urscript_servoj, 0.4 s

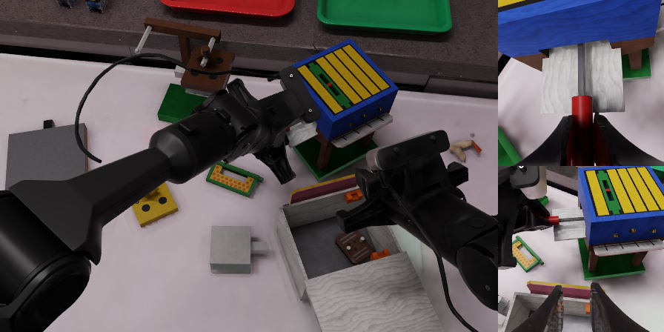R joints 30 74 -46 -2 11 3, 326 -100 220, 71 42 -57, 50 -86 -1, 19. L joints -35 112 -84 10 29 17, 433 24 134, 56 -24 -80, -75 -56 -35, 14. Camera 2 15 752, 51 6 -86, 11 -99 0
servoj([0.5289, 1.2869, -0.7953, -0.0364, 0.1929, 0.0594]) # right
rq_move(206) # right
servoj([-0.6084, 1.9466, -1.4605, 0.1786, 0.4997, 0.2997]) # left
rq_move(218) # left

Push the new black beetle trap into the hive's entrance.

rq_move(203) # right
servoj([-0.5971, 1.8715, -1.3585, 0.1856, 0.4625, 0.2986]) # left
rq_move(255) # left
